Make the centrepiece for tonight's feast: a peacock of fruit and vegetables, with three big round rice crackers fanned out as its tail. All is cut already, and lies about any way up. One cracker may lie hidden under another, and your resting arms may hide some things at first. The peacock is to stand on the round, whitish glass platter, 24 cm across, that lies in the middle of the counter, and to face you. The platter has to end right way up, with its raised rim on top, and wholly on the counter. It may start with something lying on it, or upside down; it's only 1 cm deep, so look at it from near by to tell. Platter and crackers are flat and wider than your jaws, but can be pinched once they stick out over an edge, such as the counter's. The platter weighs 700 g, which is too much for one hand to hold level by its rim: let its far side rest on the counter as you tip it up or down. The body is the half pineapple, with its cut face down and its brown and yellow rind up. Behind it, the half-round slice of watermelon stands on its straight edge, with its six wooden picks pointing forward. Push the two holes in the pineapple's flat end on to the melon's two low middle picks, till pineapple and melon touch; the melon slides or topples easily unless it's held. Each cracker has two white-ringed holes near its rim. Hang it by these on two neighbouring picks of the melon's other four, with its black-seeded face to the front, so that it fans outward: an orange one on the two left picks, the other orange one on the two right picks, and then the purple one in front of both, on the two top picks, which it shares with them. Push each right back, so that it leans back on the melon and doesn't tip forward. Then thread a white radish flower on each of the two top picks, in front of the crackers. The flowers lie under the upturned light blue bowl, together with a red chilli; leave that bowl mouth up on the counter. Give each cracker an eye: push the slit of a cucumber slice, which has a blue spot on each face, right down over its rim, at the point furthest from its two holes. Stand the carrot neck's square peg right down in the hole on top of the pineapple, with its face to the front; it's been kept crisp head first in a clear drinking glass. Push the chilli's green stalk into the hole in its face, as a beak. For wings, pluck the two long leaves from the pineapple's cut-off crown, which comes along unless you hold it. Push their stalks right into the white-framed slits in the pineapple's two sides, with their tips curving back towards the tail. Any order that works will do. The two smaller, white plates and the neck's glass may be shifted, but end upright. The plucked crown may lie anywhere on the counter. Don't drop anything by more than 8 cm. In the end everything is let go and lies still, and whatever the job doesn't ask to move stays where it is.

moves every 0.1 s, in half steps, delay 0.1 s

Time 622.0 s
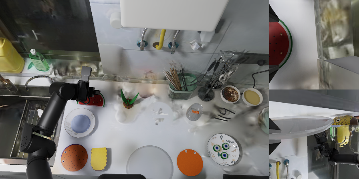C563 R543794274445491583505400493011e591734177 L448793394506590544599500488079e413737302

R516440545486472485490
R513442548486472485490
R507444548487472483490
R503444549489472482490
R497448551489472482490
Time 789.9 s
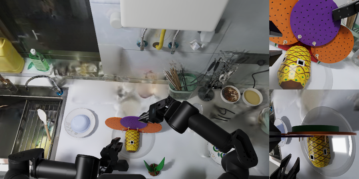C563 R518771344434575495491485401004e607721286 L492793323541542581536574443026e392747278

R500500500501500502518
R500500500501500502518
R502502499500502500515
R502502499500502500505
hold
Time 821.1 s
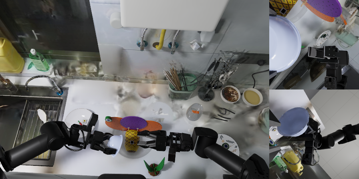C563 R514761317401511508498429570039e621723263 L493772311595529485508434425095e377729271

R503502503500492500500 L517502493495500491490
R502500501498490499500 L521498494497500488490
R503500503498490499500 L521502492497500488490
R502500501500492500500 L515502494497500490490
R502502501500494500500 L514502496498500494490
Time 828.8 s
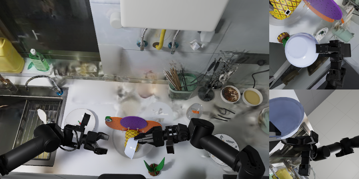C563 R512763317403523490477434571003e617723271 L484773312596525484505432426107e375727267

R564502507497498472498 L444524530510502528500
R555498510498500478498 L454514529508500523500
R550500509498500478498 L453516527509500525500
R560506509497498472498 L442524532510500530500
R548502510499498480498 L456516529508500523500
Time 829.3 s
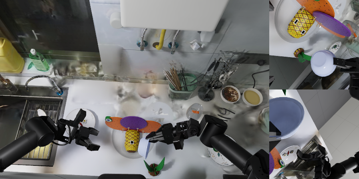C563 R527765318411544487461444573003e622716265 L471778318587547485519441422107e373722267

R544504509498498478498 L456514529508500523500
R554514508496498470498e507494486 L444522530510500530500
R541506507499500480498e505498486 L457514526510500522500
R535508507499500480498 L457514526508500523500
R545520504497498472498 L444524530510500530500
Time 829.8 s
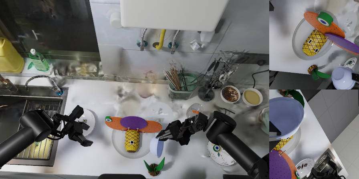C563 R539768320424562484448456574003e623713262 L459783324574567490531453417107e373719267

R533510508499498480498 L457516526508500523500e503506503
R529512507498498478498 L459516524508500521500e503508505
R535520507497498472498 L447522527509502527500
R522512504499498480498 L458516522506502521500
R517516502498498478498 L461516523506500523500
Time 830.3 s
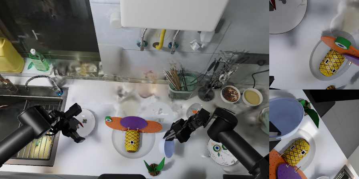C563 R549773321440578480439472574003e623712263 L445788331556583495539468414107e374719269

R521526501496496470498 L445524527510500530500
R513518501497496480498 L460518521508502523500
R506518500497496480498 L462518519506502521500
R508526500496498470498 L447522527508502529500
R499518498496498478498 L460518519506500523500
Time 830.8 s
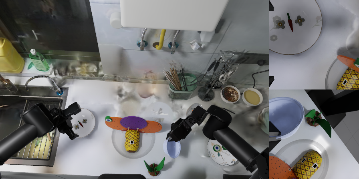C563 R553779321461589476432490573002e622711267 L433793338535594502544485412107e375719271

R502518499497496480498 L460518519506500523500
R510528499497496472498 L445524527510502528500
R501522498496496478498 L462518519506502521500
R512522499496496476498e487514520 L485510506500500508500
R530532502496496468498e483514523 L497502503
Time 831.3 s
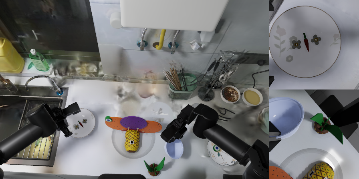C563 R556785321482594472430508571002e618711273 L422797343516598508545500411107e376720274

R538536502495496466498
R552538502494496464498
R559534505495498466498
R561532504496498468498
R544522503496498478498
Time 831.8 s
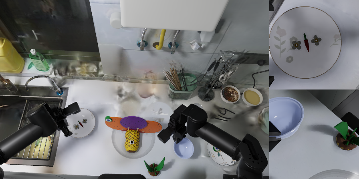C563 R569794322514594468434533568002e614714279 L422797343516598508545500411107e376720274

R535520501495498483498
R534522503497498482498e488490518
R530522502498500484498e488486518
R526514503499500488498
R518508504500500494498
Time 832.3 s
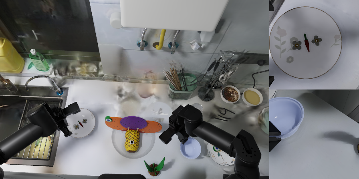C563 R578800323529589466440545566002e612713283 L422797343516598508545500411107e376720274

R506510500
R502514499
R502516499e491490513
R501514498498500499498e490486515
R504510501
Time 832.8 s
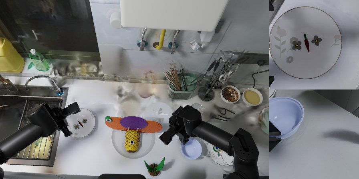C563 R579803323530589466441546566002e610713284 L422797343516598508545500411107e376720274

R502512501
R502512499
R499508498
R499504498
Re497492505
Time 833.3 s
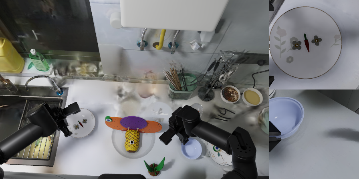C563 R579805323531588465441547566002e609712285 L422797343516598508545500411107e376720274

Re497492505
hold
hold
hold
R501500502500500500526
R500500500500500500526
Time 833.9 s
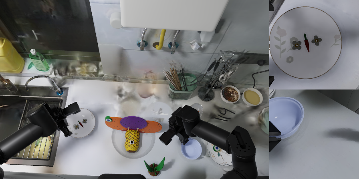C563 R580805323531588465441547566002e609711286 L422797343516598508545500411107e376720274

R500500500500500500520
R500500500500500500506
hold
hold
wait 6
R501472510502500501500 L516506506504500493460
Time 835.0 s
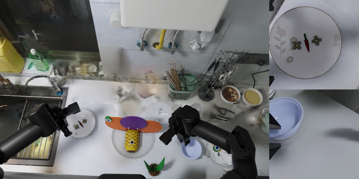C563 R580805323531588465441547566027e609711286 L422797343516598508545500411107e376720274

R501444520505502503500 L530512511508502485460
R500438525505502503500 L529514509508502483460
R528466511510504506507 L522514506507500486460
R558492499513506509507 L523512508507500486472
R575500492513508509505 L525512508506502484485
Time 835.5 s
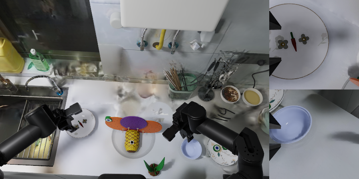C563 R583796326528591470441541569030e613707281 L429800346528595514544500410048e376722272

R550500493508506506500 L514508505505500488500
R550498493508506506507 L500506500
R562498493510506508506 L498502501
R576500492512508507500
R552500494508506506500
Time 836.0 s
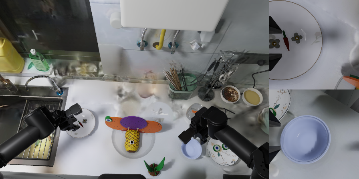C563 R599796325519595477442530576038e621706268 L432802347534593517543500410039e375722271

R550500495508506506500
R561500496510506508500
R576498492512510507500
R552498494510508506500
R553500496508506506500
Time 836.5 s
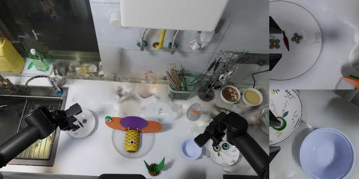C563 R614797323512598485444519581038e626706258 L432801347534593517543500410039e375722271

R564500497510506508500
R575502494512510507500
R553500496510506506500
R545502496507504504500
R541504497507504504500
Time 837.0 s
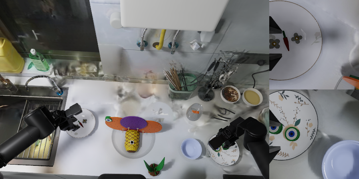C563 R627797322505600493447508584038e627707251 L432801347534593517544500410039e375722271

R540504493505506503500
R531504494503504503500
R526504495503504503500
R522504496
R515504496502502501500
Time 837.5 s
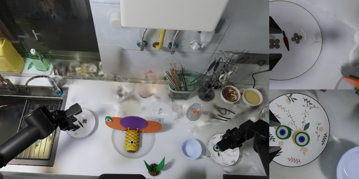C563 R635798321501600498450503586038e628707250 L432801347534593517544500410039e375722271

R514504496
R515504494
R515504496502502499500
R514504496
R509504495
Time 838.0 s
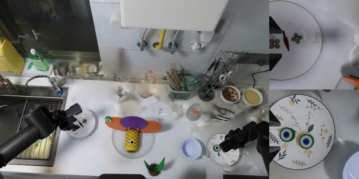C563 R638798321501600500450500587038e628707250 L432801347534593517544500410039e375722271

R505502497
R501502496
hold
hold
R503502497
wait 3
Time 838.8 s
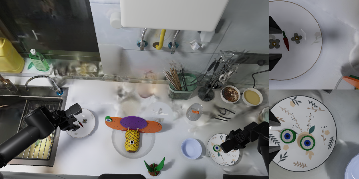C563 R639799321501600500451500587038e628707250 L432801347534593517544500410039e375722271

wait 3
R500518500501500502500
R498532501
R499534496496500501500
R499524498
R499520498
R499518498
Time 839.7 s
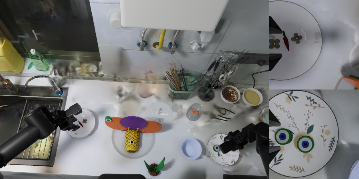C563 R639805321499600499451500587038e627709253 L432801347534593517544500410039e375722271

R500516500
R500516500
R500516500
R502516499
R500510500
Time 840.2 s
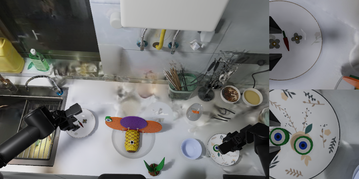C563 R639809321499600499451500587038e626709255 L432801347534593517544500410039e375722271

R500504500
hold
hold
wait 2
R500500500501500502461
R500500500501500502461
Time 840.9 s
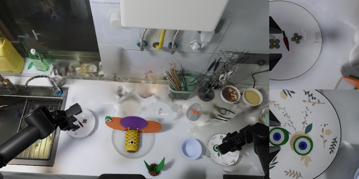C563 R639810321500600499451501587038e626710256 L432801347534593517544500410039e375722271

R500500500500500500466
R500500500500500500466
R500500500500500500466
R500500500
hold
R498500499
R498500499
R500500500
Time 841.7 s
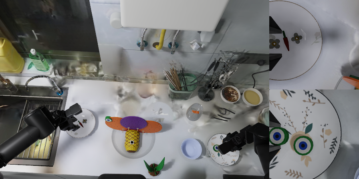C563 R639810321499600499451500587035e626710256 L432801347534593517544500410039e375722271

hold
hold
R496456501
R492410500501498498490
R465416518515494494490
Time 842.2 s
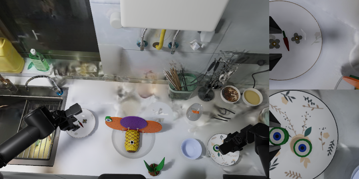C563 R639805319500600497451502587035e627709253 L432801347534593517544500410039e375722271

R441446526521490492490
R429460519519488493490
R458474511513492494490
R457478510513492494490
R444474515516490491490
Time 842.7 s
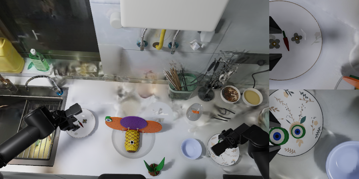C563 R628794323507599511444495583035e629707241 L432801347534593517544500410039e375722271

R428470517518488491490
R456478512513492494490
R455480510513492494490
R446474515518490489490
R427470514518486489490
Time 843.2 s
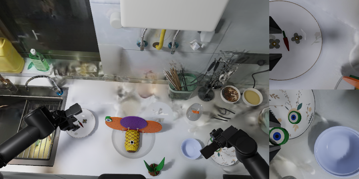C563 R615789326514596525437489577035e629707236 L432801347534593517544500410039e375722271

R455480508511492495490
R455482508511492495490
R445476513516492490490
R428476509518488489490
R454486504511490493490
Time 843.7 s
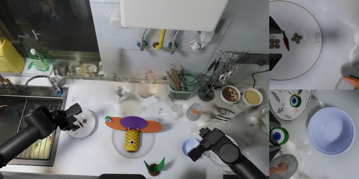C563 R601782330519590539430485570035e629707236 L432801347534593517544500410039e375722271

R454488504509490494490
R443478511514490490490
R426476510516488491490
R454486504511492495490
R453488502509492494490
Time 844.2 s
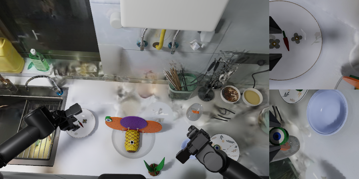C563 R587777332522583552423482562035e629707242 L432801347534593517544500410039e375722271

R442480509514490490490
R424478510516486490490
R455488504509492494490
R454488504509490495490e493520527
R445478511516490490490e488528540
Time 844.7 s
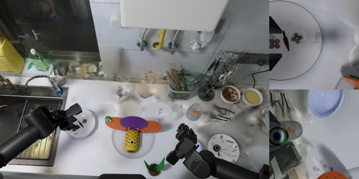C563 R575773335524574563417482553035e627708251 L432801347534593517544500410039e375722271

R426480510516488491490
R451490503509492495490
R455486504509492495490
R443478511516490490490
R428478511518486489490
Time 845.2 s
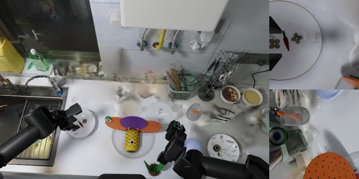C563 R562767337525563574412483544035e623713262 L432801347534593517544500410039e375722271

R456490506509492494490
R458488507509494494490
R445478513516490490490
R430476511516488490490
R458488505509494494490
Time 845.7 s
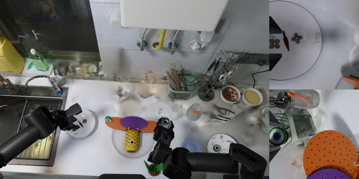C563 R547762340523550583407486534035e616718275 L432801347534593517544500410039e375722271

R456486508511492495490e474520528
R445478513516490490490e464524537
R431474514518488489490
R457482510511492495490
R457484510511492495490
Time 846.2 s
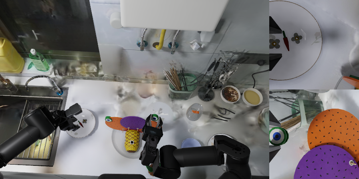C563 R534757342519538591404490524035e606722286 L432801347534593517544500410039e375722271

R443476513516490490490
R431472512518488489490
R459480509511494493490e473522516
R461484509511494493490e475528509
R455484510513494494490
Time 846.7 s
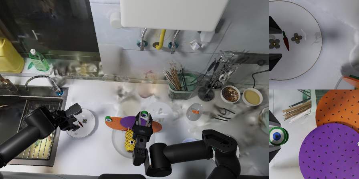C563 R521752345514526596401496516035e598725292 L432801347534593517544500410039e375722271

R453484509513492494490
R463486508511494493490
R475490507507496496490
R486502502e494530491
R494512500501498498490e500540484
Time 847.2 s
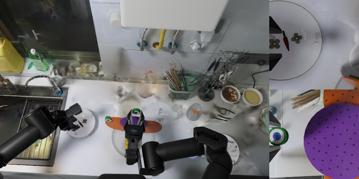C563 R512750347510517598401499510035e591727296 L432801347534593517544500410039e375722271

R498520499
R498514501502502499490
R496512499
R498514499e500528485
R498514499e503532481
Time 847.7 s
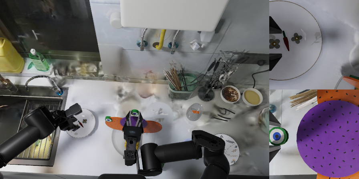C563 R510753346509515598400500509035e590734294 L432801347534593517544500410039e375722271

R502510499
hold
hold
hold
hold
hold
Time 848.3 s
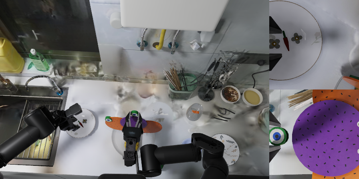C563 R510755346510515598400500510035e590738292 L432801347534593517544500410039e375722271

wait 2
R499504498500498500490
R497510497
R497514495498496501490
R497516495e507524479
R501512496e504528478
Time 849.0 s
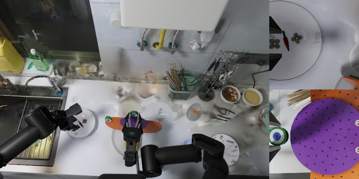C563 R510756346508515599400500508035e591738291 L432801347534593517544500410039e375722271

R501512496
R499508496
R499506498
R499504498e501516487
R498504499e501516487
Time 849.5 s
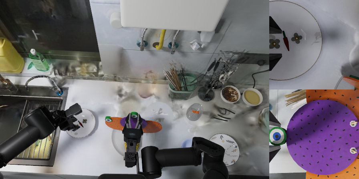C563 R510758345507516599400500508035e591742288 L432801347534593517544500410039e375722271

hold
hold
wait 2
R499508498
R499514496
R501518496
